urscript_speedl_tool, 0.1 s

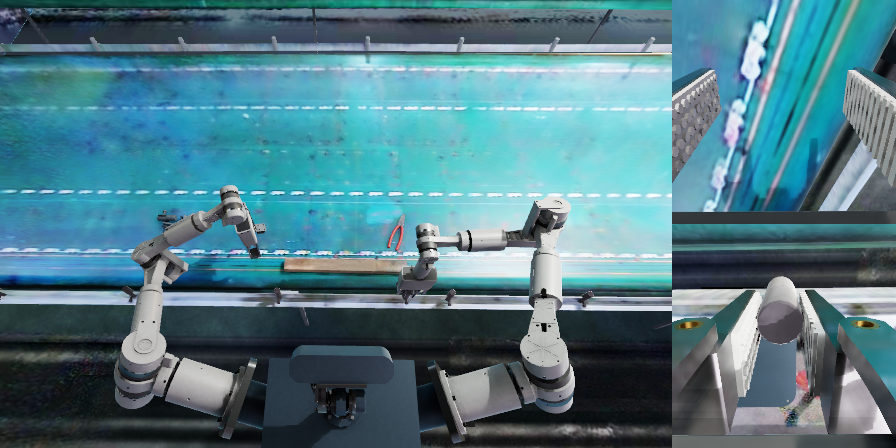R 220 1190 389, 0 100 4, 100 0 -2, 19. L -282 1129 531, 0 100 1, 32 1 -95, 62. Camera 1233, -1 88 48, 100 1 0

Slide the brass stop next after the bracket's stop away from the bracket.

speedl(in_tool([0.020, 0.047, 0.004, 0.00, 0.00, 0.00]), a=5) # right
rq_move(210) # right
speedl(in_tool([0.000, 0.000, 0.000, 0.00, 0.00, 0.00]), a=5) # left
rq_move(55) # left
